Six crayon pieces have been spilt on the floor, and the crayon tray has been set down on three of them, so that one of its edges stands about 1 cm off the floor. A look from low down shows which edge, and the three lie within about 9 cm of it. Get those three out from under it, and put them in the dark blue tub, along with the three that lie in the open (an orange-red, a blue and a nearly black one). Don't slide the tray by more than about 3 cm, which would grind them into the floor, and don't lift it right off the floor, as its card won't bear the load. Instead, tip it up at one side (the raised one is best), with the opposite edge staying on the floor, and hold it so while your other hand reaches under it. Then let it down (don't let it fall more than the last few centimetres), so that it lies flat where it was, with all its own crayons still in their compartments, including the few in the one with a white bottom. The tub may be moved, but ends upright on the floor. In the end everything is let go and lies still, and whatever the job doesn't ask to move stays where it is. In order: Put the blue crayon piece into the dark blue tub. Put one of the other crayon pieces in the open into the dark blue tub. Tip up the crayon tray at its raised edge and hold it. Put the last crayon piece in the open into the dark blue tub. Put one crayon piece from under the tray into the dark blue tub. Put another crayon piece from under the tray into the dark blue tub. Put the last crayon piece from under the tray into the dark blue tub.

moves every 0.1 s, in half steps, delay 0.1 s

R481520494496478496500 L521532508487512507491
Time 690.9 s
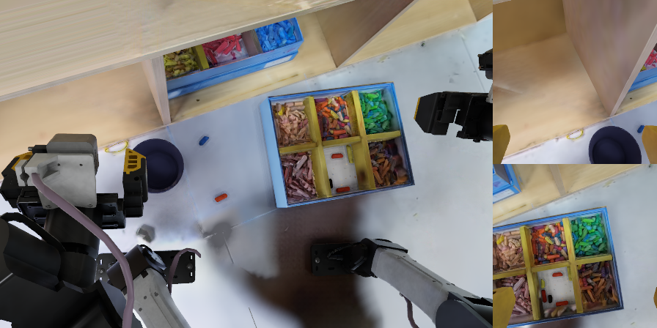C577 R607623290502589546600497502094 L468621267495553584600504503094

R459540488493456491500 L543566514477524512491
R437560484489434487495 L560598522464532520484
R425560482493422485495 L562610524459532528488
R419562482493416485488 L559616528457532532483
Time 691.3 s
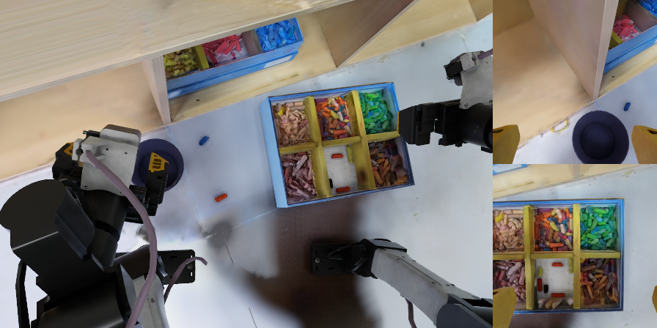C577 R602631288497592539597493523091 L480633270510566575598508480077

R417566482493412485490 L553620532454528534488
R417570484493412485485 L555618534456530534483
R419572484493412485490 L559616534458534534488
R419576484491412485486 L563616533461538532483
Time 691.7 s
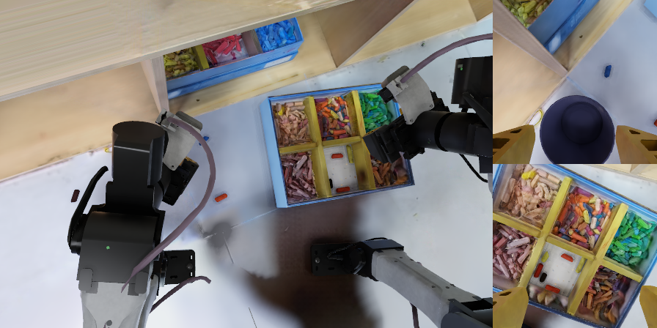C577 R589643286489595530577489563073 L493655275515586548587512452054

R421580486489412485490 L567616533463540530489
R423584486487412485485 L565616537480528520495
R425584484487414485490 L562620540493514511500
R427582487487414485489 L539602530499504508500
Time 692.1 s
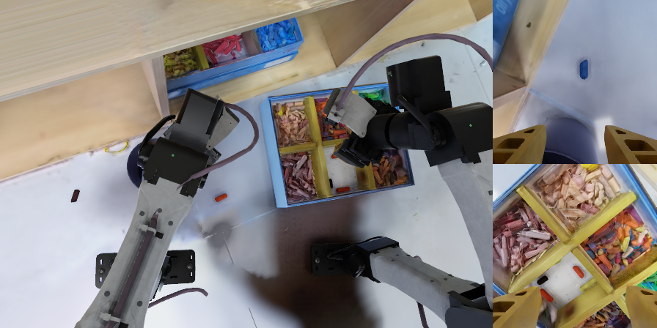C577 R576656284486598517541490591054 L506676281511595528574511434040

R431582487487414485494 L520588522497498506500
R444574492489422485500 L505548515
R456566496491428485500 L501520508
R476540498497452492500 L501500506
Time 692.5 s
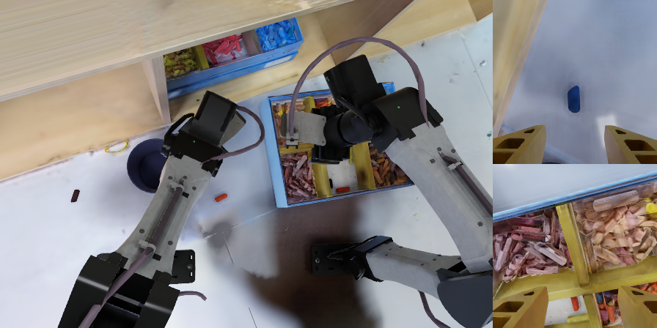C577 R565669283489599504499496600046 L509690284509596525573511432040

R490518501500472496500 L503498506
R498504502502486498500 L503498506
R498502500502492498500 L503498506
R498502500502494498500 L502498504
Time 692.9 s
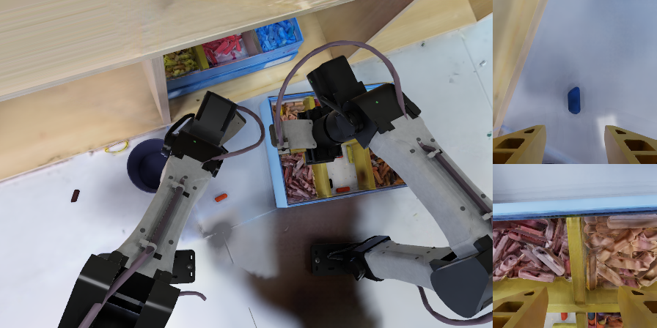C577 R563672283491600501485498599046 L510690285509596526573511433040

hold
hold
hold
hold
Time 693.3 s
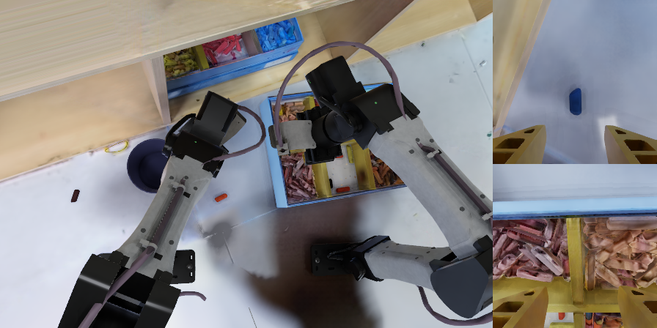C577 R563672283491600501482497598046 L510690285508596527573512433040

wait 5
L501518506500502502500
L503536510498504504500
L501548506493506505500
L498548500491508507500
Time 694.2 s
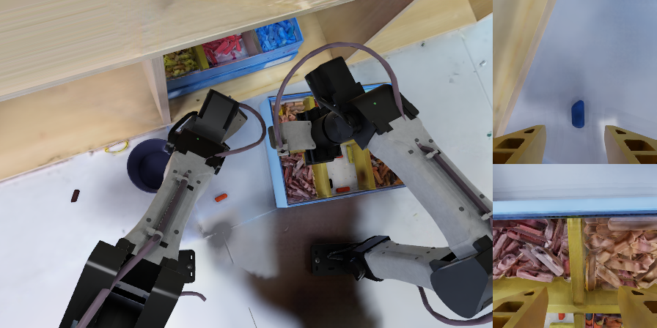C577 R563673283492600501482497598046 L511693287508596527573513433040

L498538500493510507500
L498530498493510507500
L498520498495508508500
L498514500497506506500
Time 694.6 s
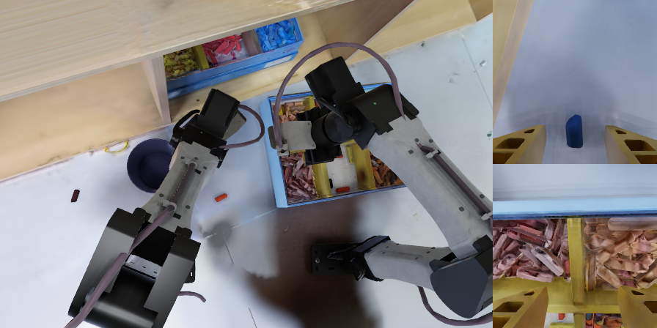C577 R563673283492600501482497598046 L511699287507597524571512431040

L498516500498506504460
L498518498496504504460
L492506495495504506485
L492502495495504506490
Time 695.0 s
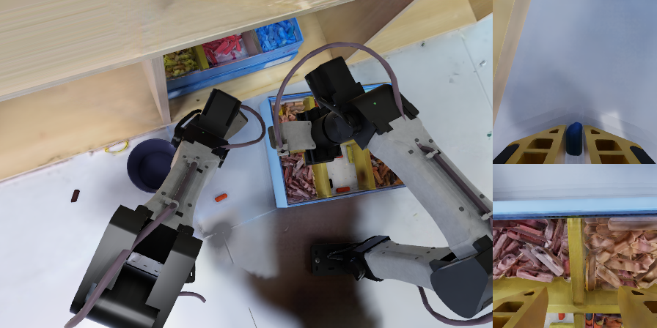C577 R563673283492600501482497598046 L511699288507597524571512430010

L489480491497504506490
L485458486497504506490
L480410482500506504490
L481366488508508501490
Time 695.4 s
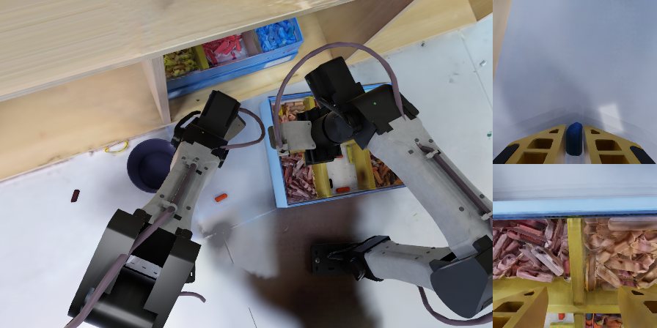C577 R563673283492600501482497598046 L509698283503598517570510429010

L484334500516508498490
L482330498516508498490
L467358493512514503490
L455386489509522509490
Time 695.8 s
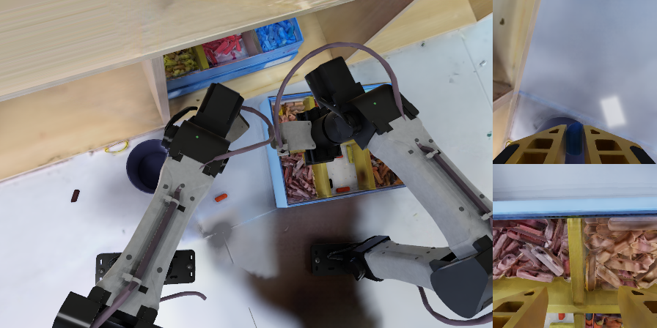C577 R563673283492600501482497598046 L506675279503598518567511426010

L422450478507520509490
L397500467508514505490
L400526458504510504490
L424532460502514502490
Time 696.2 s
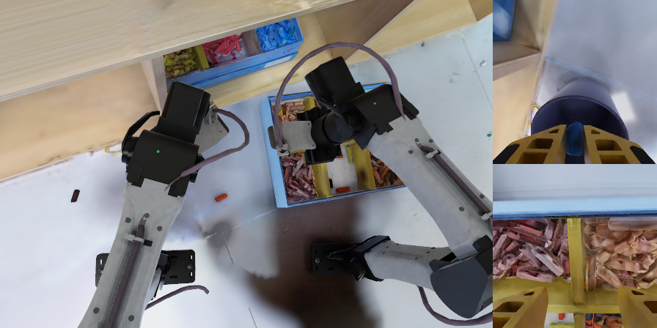C577 R563673283492600501482497598046 L493668275499598520564516425010

L462518478502516498490
L487506487502514496490
L502498496503510494490
L502498496503506494490
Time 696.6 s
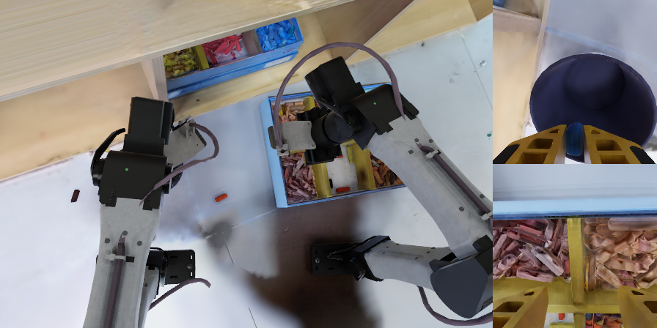C577 R563673283492600501482497598046 L485671271498598520561517422010

L502498496503504494490
L502498496
L502498496
hold
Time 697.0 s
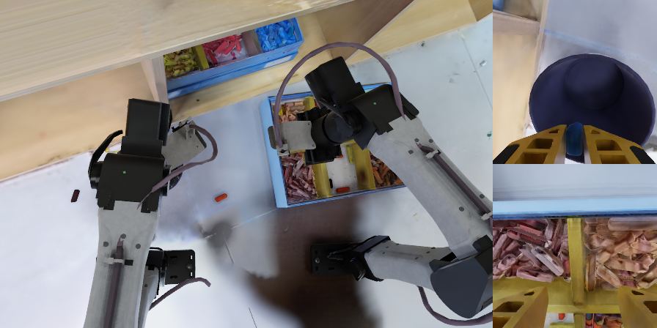C577 R563673283492600501482497598046 L486671271500598521560517421010

hold
hold
hold
hold
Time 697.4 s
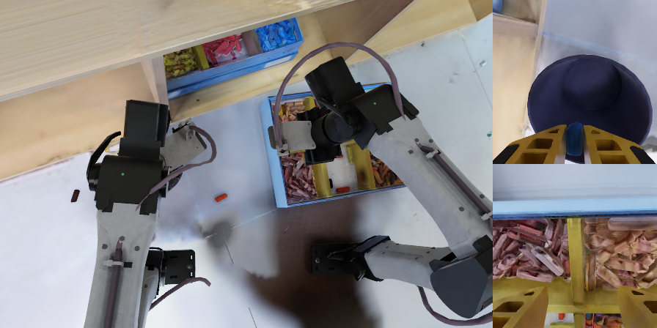C577 R563673283492600501482497598046 L486671271501598521559516421010

L498528502
L500554504
L498584498
L499598494494500501490
L499584490492500501490
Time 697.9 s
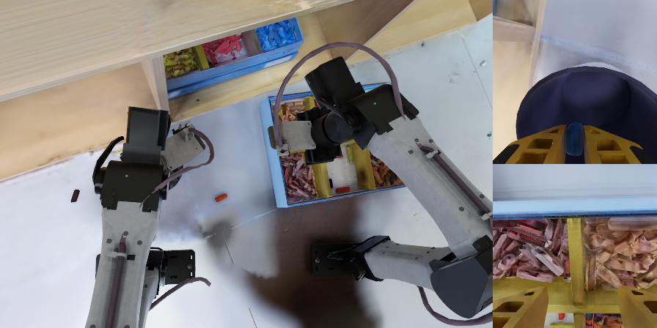C577 R563673283492600501482497598046 L486680273502597524559519422010

L499562490492500501490
L498534496494500501514
L500520496494500501509
L500510496496500502506
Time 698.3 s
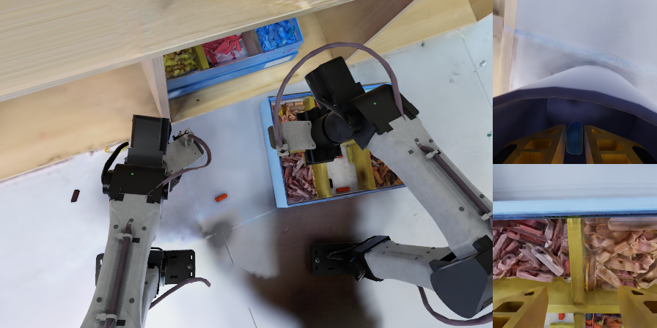C577 R563673283492600501482497598046 L486689272501598522559517421016

L500506498
L500488498
L500472498
L507434489498502496500
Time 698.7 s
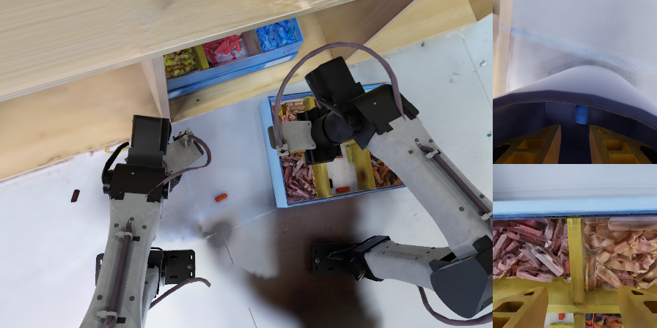C577 R563673283492600501482497598046 L486690271501598520559516421019

L515400487503506492500
L536380482508512485500
L553380471508516481500
L586424465507518475509
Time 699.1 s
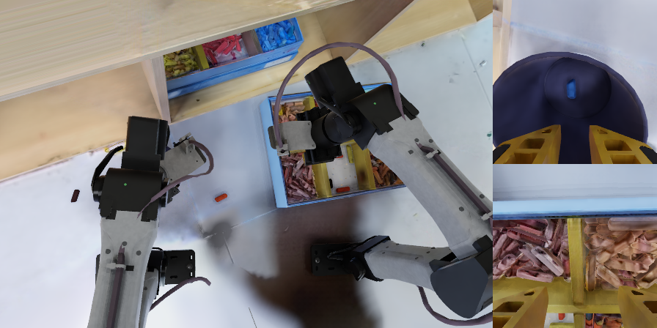C577 R563673283492600501482497598046 L488676264506598517558510419019

L614468461505520472509
L623516456497514472512
L619548454490506475508
L595574459488500481509
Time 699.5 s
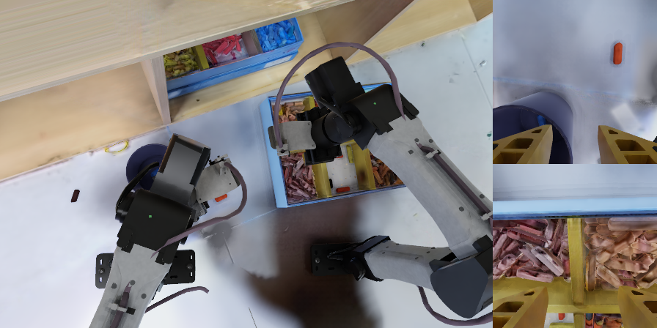C577 R563673283492600501482497598046 L506672259521596519544508411033

L574586467485496484505
L542586480487492493500
L525578487486492499500
L511548491490494501500
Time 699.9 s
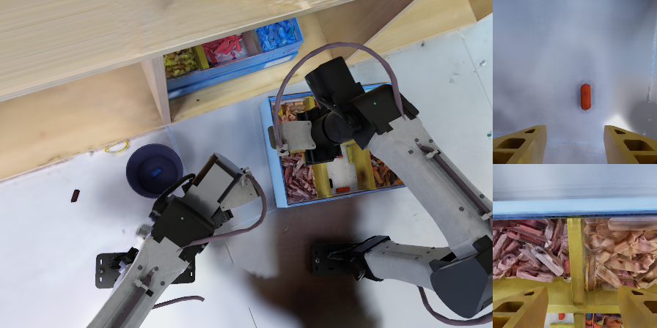C577 R563673283492600501482497598046 L518686256530594517543503410039

L505524490492496501500
L505508492
L507504495
L505504494
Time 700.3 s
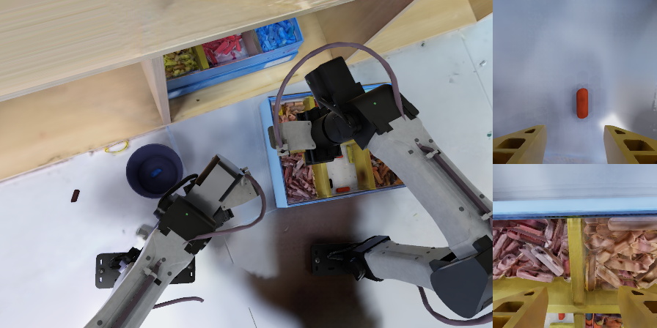C577 R563673283492600501482497598046 L518690255530594515544500410039

L505504494
L502502496
hold
hold
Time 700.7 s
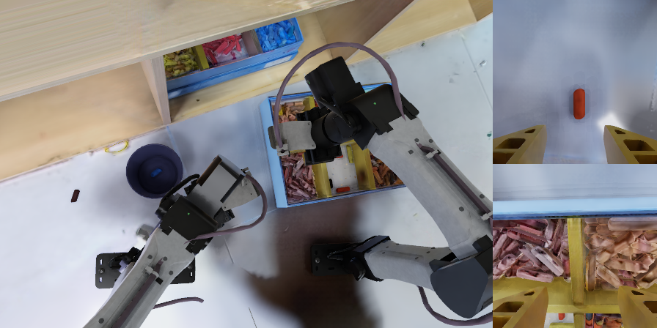C577 R563673283492600501482497598046 L518690255530594514545499411039

hold
R496508498 L506516501502500496500
R494516495 L512534501503498494500
R493526491 L509544495503498492500
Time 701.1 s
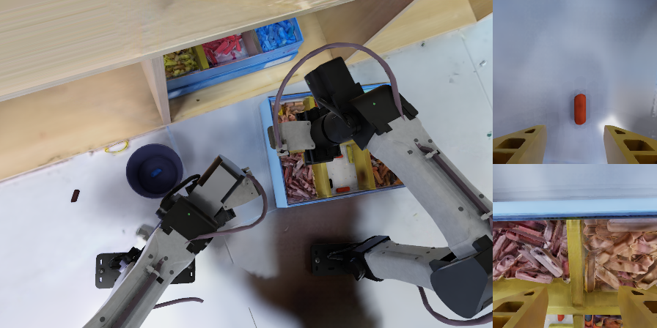C577 R563673283491600502482497598046 L520691256532594516545500411039

R495532491 L505546492501498492500
R497536494 L503534494501498492500
R496538496 L503526494501498494500
R498538496 L500516496
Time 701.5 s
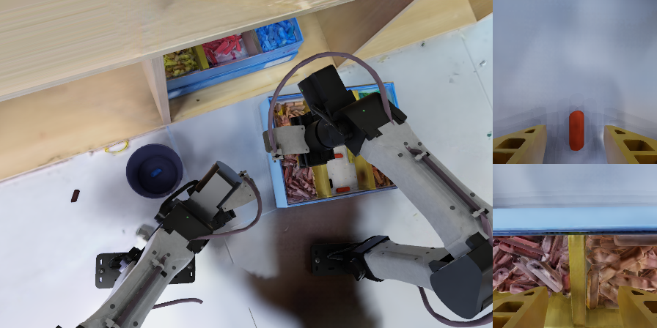C577 R561678282491600503481495598046 L521698255536591519545500411039

R499540494494502497500 L498512496
R501536494494502497500 L498508496498498498460
R500532496494502497500 L498506498500500498460
R500524496496502498491 L498502498498500500486
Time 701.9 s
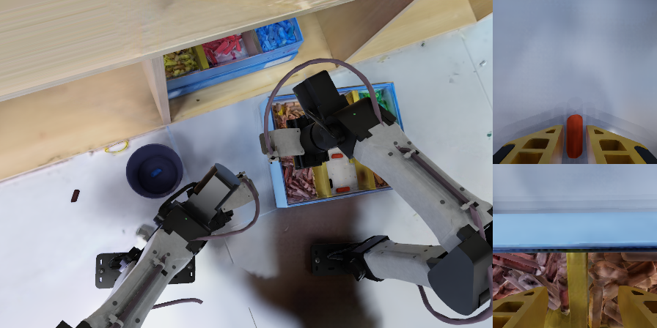C577 R561683282491600503481495598046 L522699255538591519546500411012

R500522496496502498491 L496500498498500500490
R502514496496502500486 L491478493498494504490
R502510496496502498490 L485458488497488508490
R502506498496502498493 L475410491499476514490
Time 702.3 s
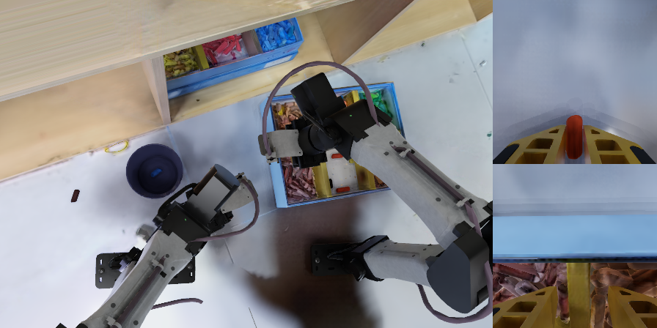C577 R561684282491600503481496598031 L520699253536592517547498412010

R502504498 L470372503504464519490
R502504498 L454350534512454519490
R502504498 L436352552514450522490
R502504498 L410378571512450525490
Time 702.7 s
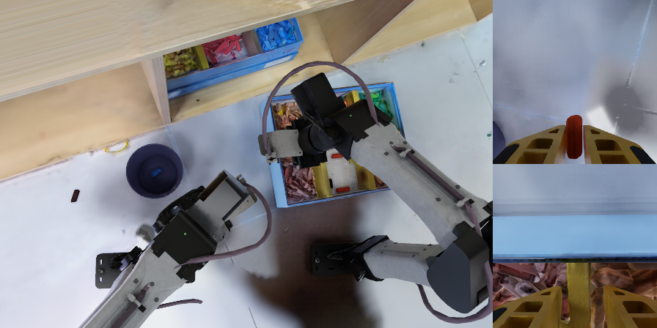C577 R561684282491600503481496598027 L513681249521597514559498419010

R502504498 L393398586512452525490
R502504500 L384444595510466525490
L379480598508484521490
L401510580504500517490
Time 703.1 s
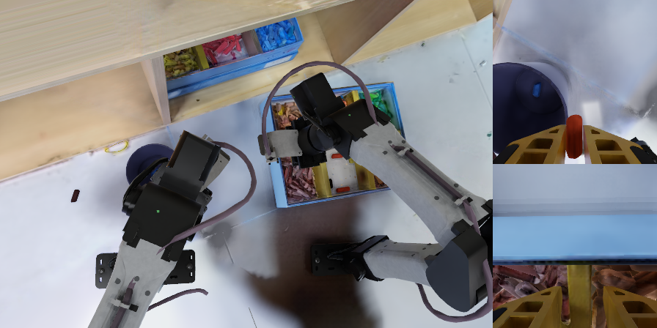C577 R561685282491600502481496598027 L497669261507598518580506441010

L427518565505512513490
L460508536505516509490
R500498504 L478500516503512506490
R500498504 L489496505504510504490
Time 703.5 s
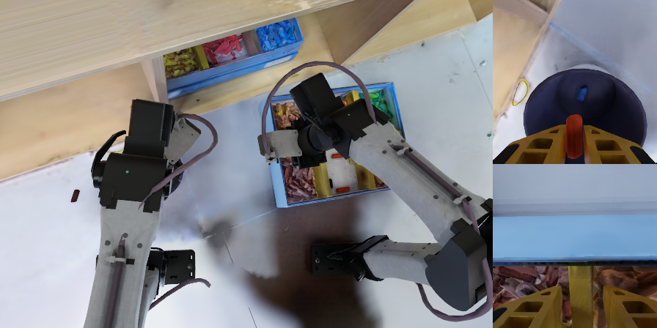C577 R561685281491600501482497598027 L487672270502598519580510441010

R500498504 L491496505502506502490
R500498504 L492496503
R498498504 L492496503
R498498504 L494496503
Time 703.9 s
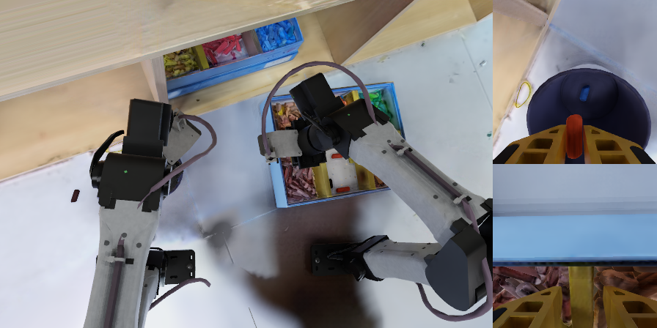C577 R561685281492600501482497598027 L486672271501598520578511439010

R498498504 L496496504
L498496504
L498496502
L500496502
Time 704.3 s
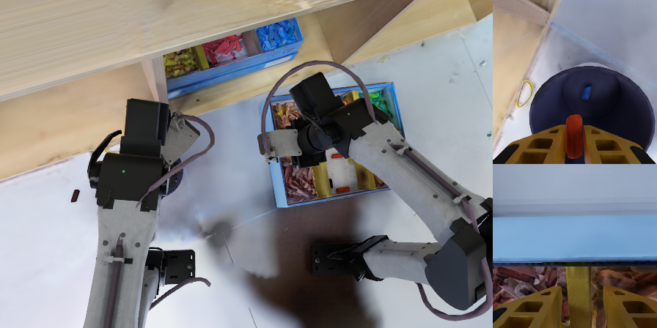C577 R561685282491600501482497598027 L486672271501598520578511438010

L500496502
L500496502
L500496502
L500496502
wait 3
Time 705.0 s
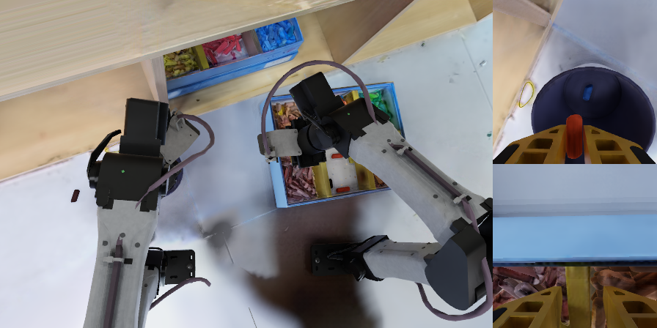C577 R561685282491600502482497598027 L485671271501598520578512438010

hold
R500500500500500500495 L499528492500498500506
R500502500500500500495 L500556484
R500500500500500500491 L500590478
R500500498500500500491 L499608474
R500500500500500500491 L500592478
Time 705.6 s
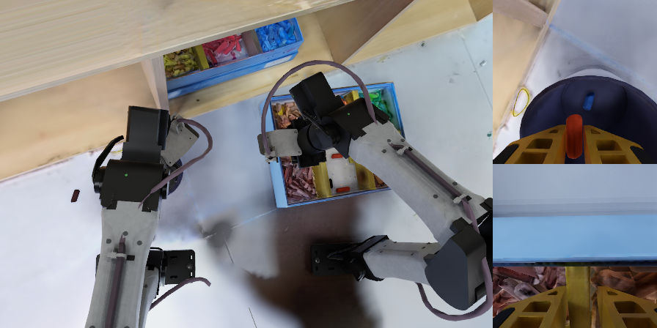C577 R561685282491600501482497598017 L485679272501597523578514439010

R500502500500500500493 L498574478492500501500
R502490500500500500494 L500550480492498501514
R506478501500498500495 L500536482494498501508
R508460505502498502495 L500524482
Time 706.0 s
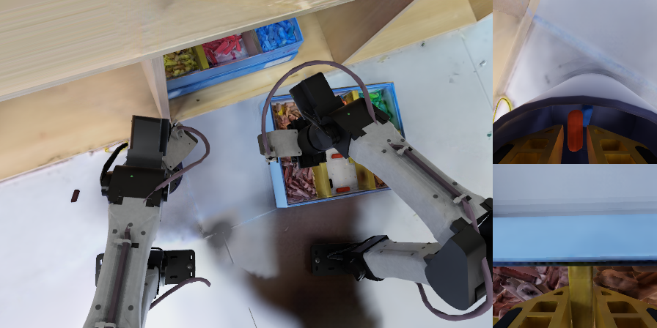C577 R561685281492600501482498598012 L485688271501597523578513439018

R510444505502498502506 L500518482
R509438511506500505500 L500500482
R506436517509502507500 L500484482
R504446517509504507500 L482448476
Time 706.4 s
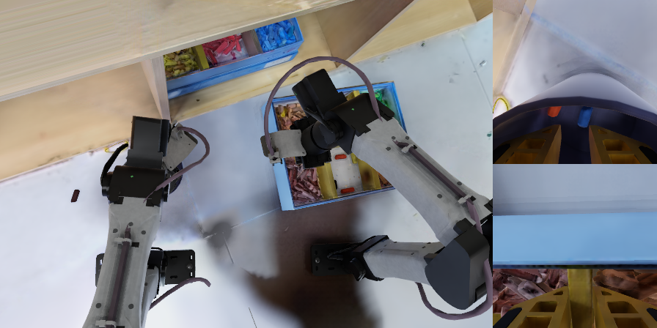C577 R562682280493600497480502598012 L485688270501598521578512438019

R503452514512502505500 L466414480
R501458514512502505500 L442396476508502501500
R501458512512502505500 L431396471508506501500
R501458512512502505500 L412440461513496493508
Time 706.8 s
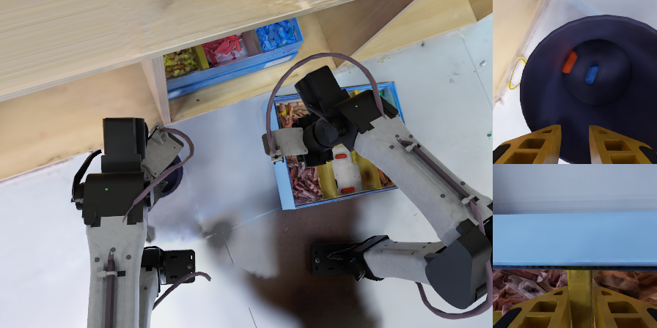C577 R562681281493600496480502598013 L477675264500598518582511444019

R501458512512502505500 L398482457522486486508
R501464512512502505500 L400532452522484480513
R499474510510502505500 L414566453521488476509
R495486508506500503500 L426590458521494474509
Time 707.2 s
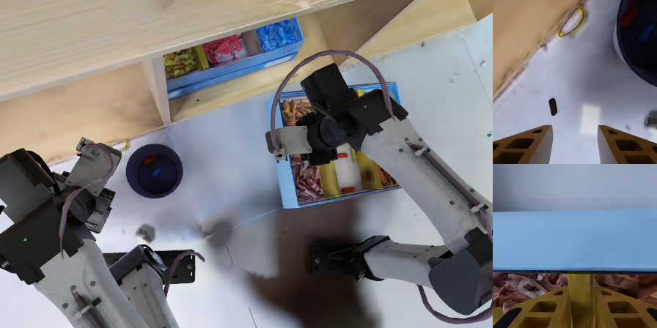C577 R563677281492600499481500598012 L456671256500596528593510465033

R495492508 L430594461521494474505
R495494506 L467588485518502482500
R496496504 L501580510513510489500
R496496504 L525552515509512491500
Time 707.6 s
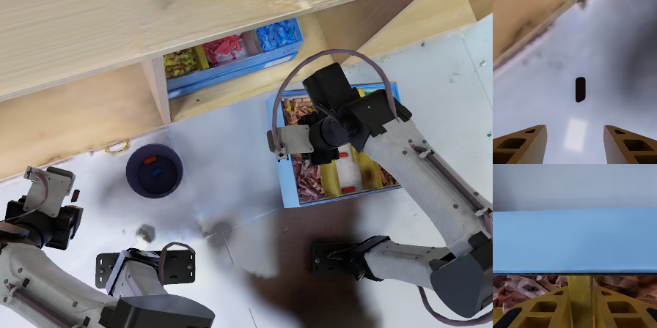C577 R563676282492600500482499598012 L442685250505593536597505475039

R498496504 L527532507505506490500
R498496504 L526518505503504492500
L524516504503504494500
L524514502503504494500
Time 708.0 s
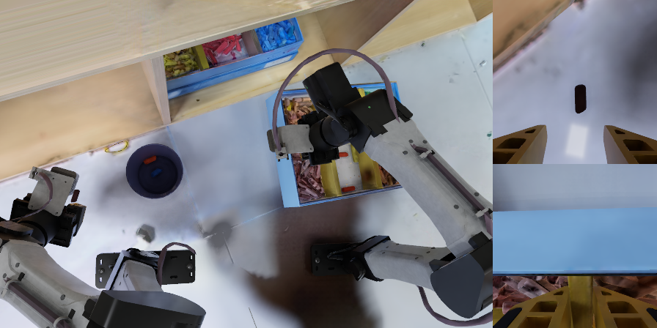C577 R563676282492600500482498598012 L442688251506592538596504473039

L524514502503504492500
L518510502501504494500
L512506503
L508504501
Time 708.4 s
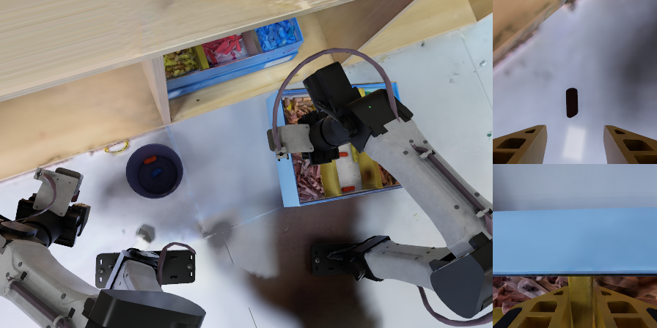C577 R563676282492600501482498598012 L444690251509592539596502472039

L504502500
hold
hold
R500500500500500500490 L497518506
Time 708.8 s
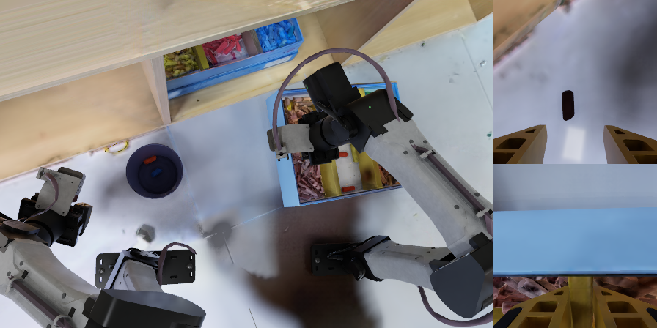C577 R563676282492600501482498598012 L445690251510592539596502472039

L497534512
L499542512
L501540510
L499530508498494498500
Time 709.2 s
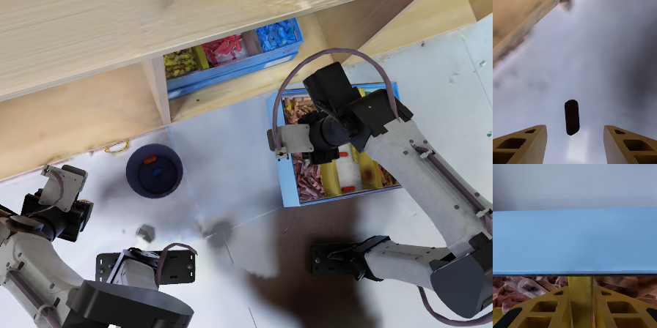C577 R563676282492600501482498598012 L444695254510592539595503469039

L499524506498494498500
L500516502498494498500
L500510500498494496500
L500508498498494498461
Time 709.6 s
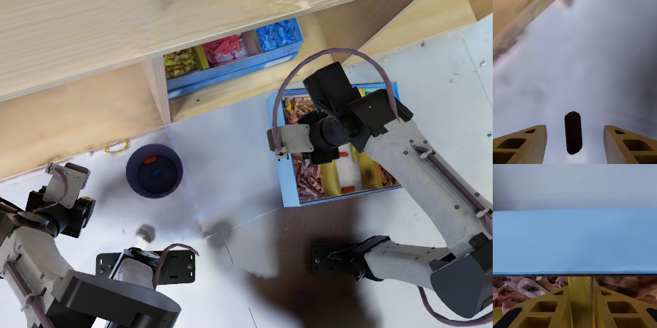C577 R563676282492600501482498598012 L444699255510592539595503469039

L498506500498494498461
L498502500498496498485
L498498498498496498490
L501480490496500502490
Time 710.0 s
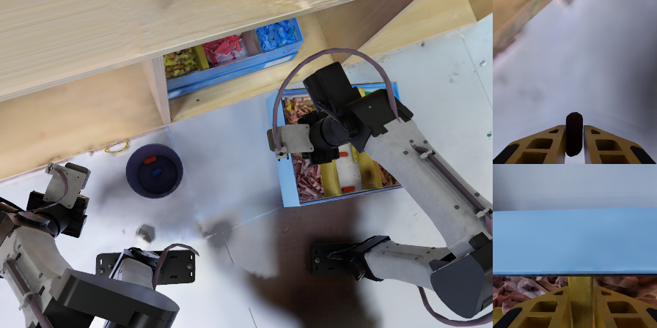C577 R563676282492600501482498598012 L444699255510592539595503470010

L504462484494504503490
L505422472489512513490
L493386467485522525490
L502370478485524531490
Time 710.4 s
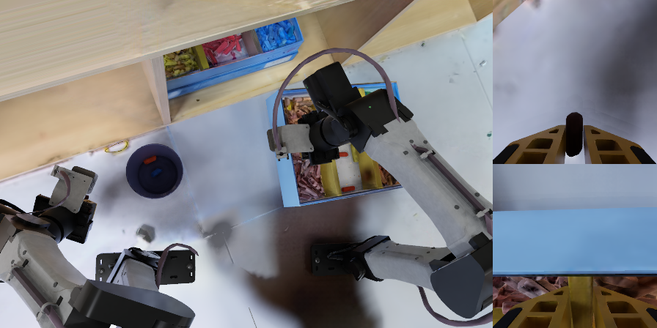C577 R563676282492600501482498598012 L450693251516593534594496466010

L519372490487526531490
L549392515489516525490
L563408535494504519490
L579432550497490512490
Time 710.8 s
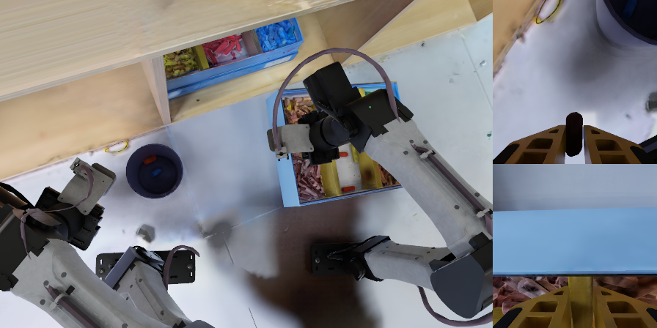C577 R563676282492600501482498598012 L459674252512596527586504448010

L587448557497478506490
L588478559487484511490
L586498559480492518490
L559510554481494524490
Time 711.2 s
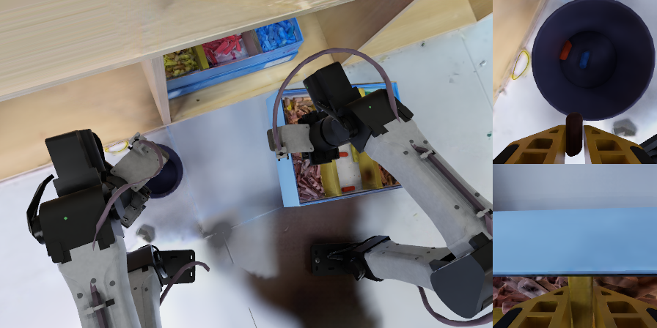C577 R563676282492600501482498598012 L479669261512597520578503437010

L534512546487490525490
L503498534498486520490
L487486527507486515490
L482480522509486511490
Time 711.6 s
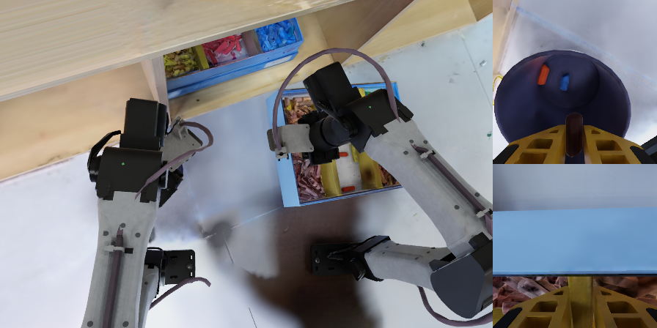C577 R563676282492600501482498598012 L487674265506600508575500434010

L486480521509490509490
L488480521509492509490
L488480521509494509490
L488486515507494507490
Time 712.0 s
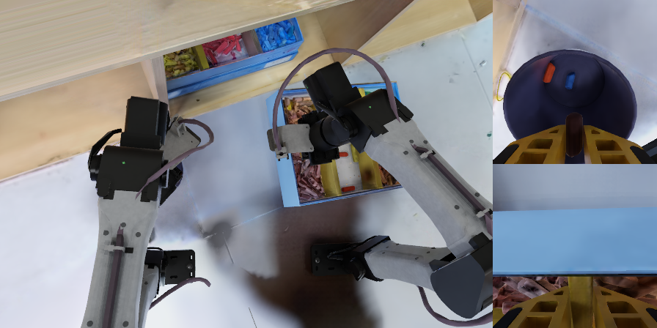C577 R563676282492600501482498598012 L486673266504600509577503437010

L491492509504496504490
L496496504
L498498502
hold
